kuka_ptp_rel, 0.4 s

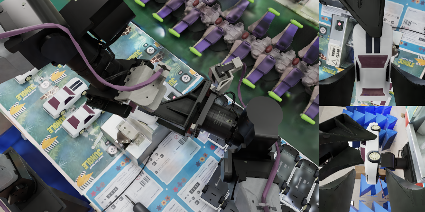R joints 38 126 92 31 -66 80, 308 146 229, -25 97 -2, 12 1 -99, 48. L joints -12 84 89 -73 27 59, 286 201 233, 24 -52 -82, -96 -28 -10, 52. Camera 150 -3 758, 29 27 -92, 68 -74 0

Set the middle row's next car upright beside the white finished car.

R: PTP_REL {A1 -7.83, A2 -4.93, A3 -5.77, A4 -1.61, A5 -7.84, A6 -2.25}
R: GRIP(86.6)
L: PTP_REL {A1 18.09, A2 -4.49, A3 -3.17, A4 -2.55, A5 -0.02, A6 -2.55}
L: GRIP(36.8)
